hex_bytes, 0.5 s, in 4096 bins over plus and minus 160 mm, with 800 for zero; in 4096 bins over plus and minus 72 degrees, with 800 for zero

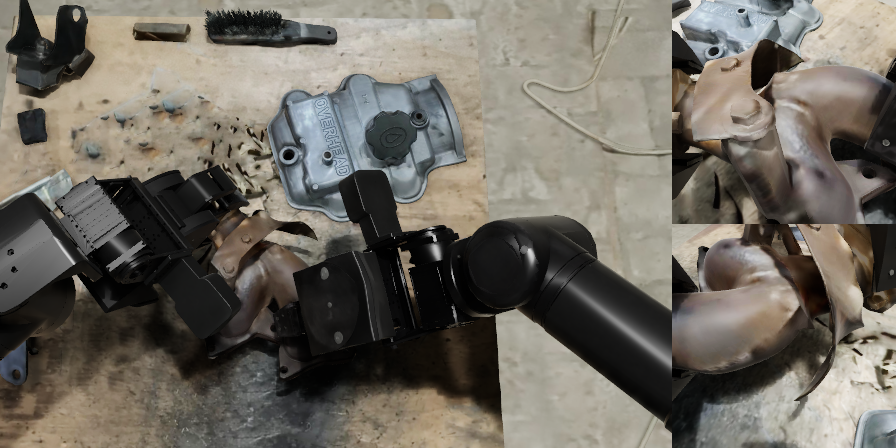R -39 898 145, -65 75 -7, 72 65 25, 50. L -135 883 265, 36 87 32, -69 48 -54, 61. Camera 972, 0 96 28, 100 0 0

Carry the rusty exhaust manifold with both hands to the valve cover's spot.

7209596BF82D6FF6DFEF59B28767AE7FC7446B1CEC
